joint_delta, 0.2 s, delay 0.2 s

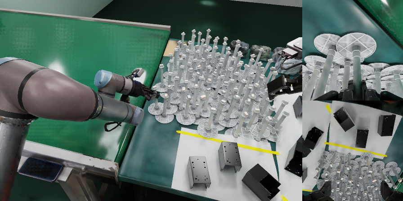R joints 44 -125 110 -93 -70 -42, 377 -365 405, 47 2 -88, -2 100 1, 87. L joints 67 -46 96 -186 -121 21, 721 -2 80, 37 -72 -58, 86 51 -8, 17. Camera -65 -24 792, 72 4 -69, 6 -100 0

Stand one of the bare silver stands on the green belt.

L506480500522495505483
